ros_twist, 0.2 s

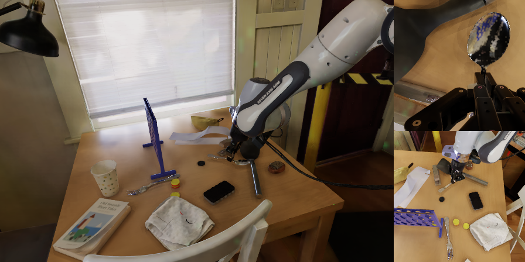R 691 -237 39, 29 -2 -96, 9 100 0, 8. Camera 418 521 595, 43 -77 -47, -89 -45 -7

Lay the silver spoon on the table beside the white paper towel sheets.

twist: {linear: {x: 0.008, y: -0.053, z: 0.222}, angular: {x: 0.02, y: -0.01, z: -0.22}}
gripper: {position: 0.000}
